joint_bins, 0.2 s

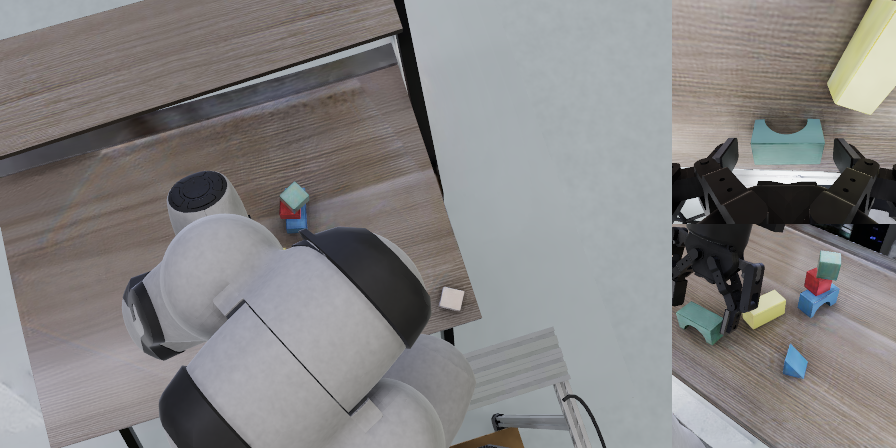R joints 41 5 -15 -167 21 147 -42, 194 113 29, -42 -1 -91, 4 -100 0, 85. Camera 46 40 1364, 19 -6 -98, -29 -96 0

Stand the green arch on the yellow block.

128 128 128 128 128 128 128 254
